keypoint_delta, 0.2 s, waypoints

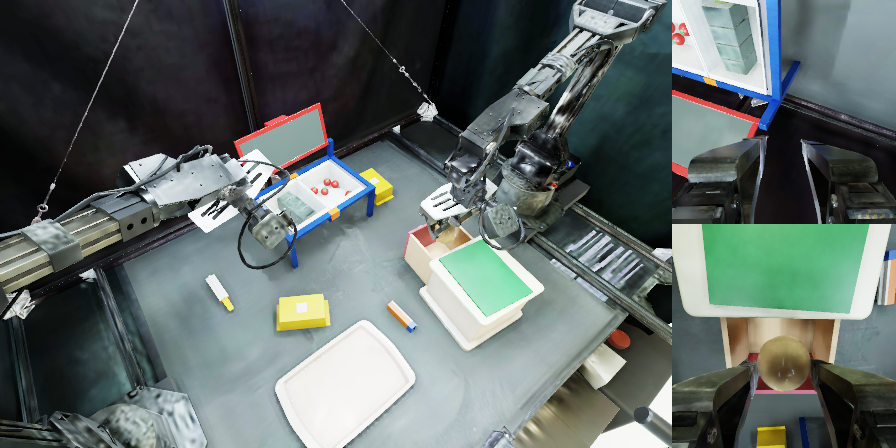R 216 561 462, -1 100 -1, -86 -1 -51, 42. L -183 468 471, -12 78 61, -70 37 -61, 27. Camera 681, 0 76 65, 100 0 0

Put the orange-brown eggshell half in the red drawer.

R501551499496500497508500504 L500501499503498503496501498
